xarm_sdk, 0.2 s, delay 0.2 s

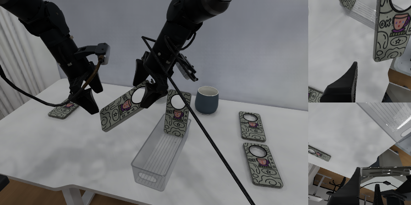R 301 60 239, -6 45 -89, -85 -49 -18, 80. L 279 180 218, 12 -35 -93, -94 -35 1, 98. Camera -158 -91 516, 82 21 -54, 25 -97 0
right.set_servo_cartesian([301.4, 59.7, 238.9, -168.5, 24.3, -55.6])
right.set_gripper_position(688)
left.set_servo_cartesian([278.7, 180.1, 218.2, 179.2, -21.5, -69.3])
left.set_gripper_position(843)

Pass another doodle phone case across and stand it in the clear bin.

right.set_servo_cartesian([384.7, 4.5, 237.1, -171.9, -12.4, -21.6])
right.set_gripper_position(588)
left.set_servo_cartesian([384.2, 272.3, 178.3, 177.5, -15.5, -41.8])
left.set_gripper_position(850)
